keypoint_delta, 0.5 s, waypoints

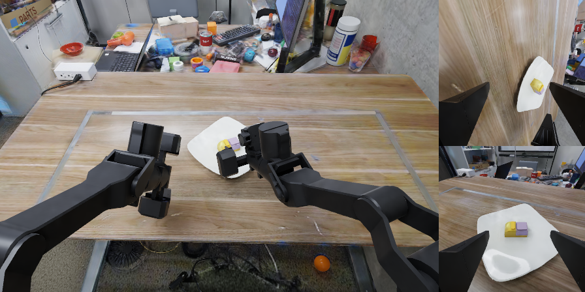R 60 523 486, -34 42 84, 93 0 38, 86. L -121 534 404, 16 75 64, 19 -66 72, 84. Camera 635, 0 74 68, 100 0 0

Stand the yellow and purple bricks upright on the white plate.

done
